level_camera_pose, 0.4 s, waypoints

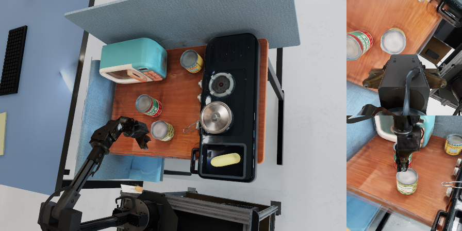R -475 762 144, -1 100 -1, 42 0 -91, 18. Camera 892, -43 87 23, 89 45 0
R381690286499600499542500409018

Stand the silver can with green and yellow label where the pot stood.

R381689286500600500541500409020
